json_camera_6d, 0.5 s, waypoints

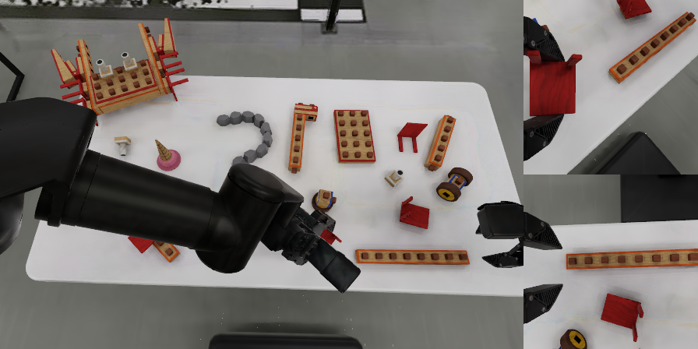R 452 140 613, 0 39 92, 1 -92 39, 45. L 123 145 671, 41 29 86, -60 80 2, 66. Camera 740, 0 -39 -92
{"right": {"position": [0.452, 0.140, 0.613], "rotation": [-1.000, -0.006, 0.007, 0.008, -0.923, 0.385], "gripper": 0.045}, "left": {"position": [0.123, 0.145, 0.671], "rotation": [0.681, 0.530, -0.505, -0.604, 0.797, 0.022], "gripper": 0.066}}

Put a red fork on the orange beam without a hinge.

{"right": {"position": [0.452, 0.140, 0.613], "rotation": [-1.000, -0.006, 0.007, 0.008, -0.923, 0.386], "gripper": 0.046}, "left": {"position": [0.196, 0.168, 0.668], "rotation": [0.846, 0.100, -0.523, -0.252, 0.941, -0.228], "gripper": 0.025}}
